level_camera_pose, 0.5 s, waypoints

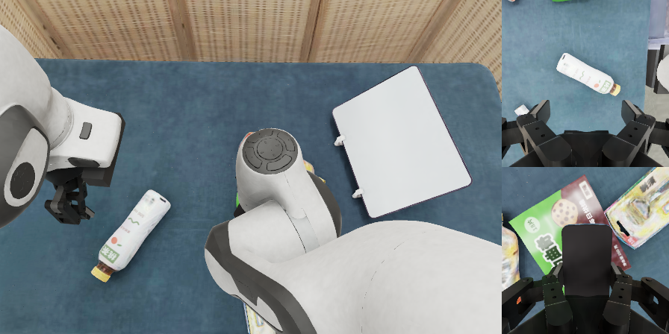R 26 745 197, 0 100 0, -51 0 -86, 50. L -244 558 199, -2 100 -2, -8 -2 -100, 85. Camera 863, 1 92 38, 100 -1 0
R506686299500600500449500414050 L439640300498600498492498400085

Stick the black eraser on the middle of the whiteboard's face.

R531674315528596503465513407010 L452649292498600498471498404073
